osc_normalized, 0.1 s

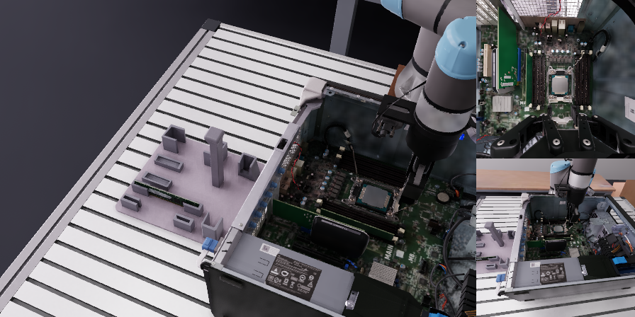R 322 19 89, 0 -1 -100, -100 0 0, 44. Camera 950 -21 828, -58 -27 -77, -41 91 0

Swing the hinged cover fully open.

[-0.002, 0.008, -0.006, 0.000, 0.000, 0.000, -0.01]
